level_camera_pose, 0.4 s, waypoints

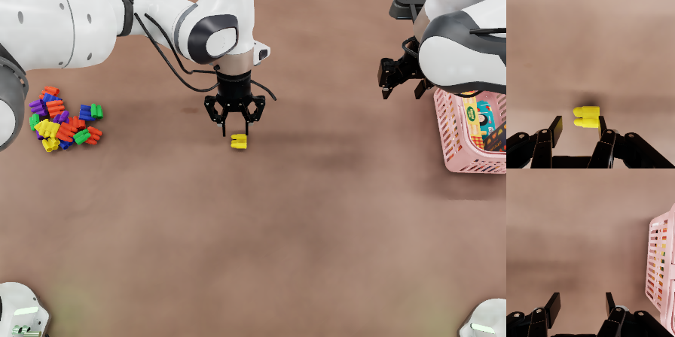R 307 678 446, -1 100 1, 100 1 0, 62. L -42 849 449, 0 92 -39, 100 0 1, 51. Camera 892, 0 93 38, 100 0 0
R577670361499600501600501500062 L490712362500592461600500501051

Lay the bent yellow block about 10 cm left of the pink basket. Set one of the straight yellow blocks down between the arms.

R543681360500600504600500500062 L449703365506596471591507542065
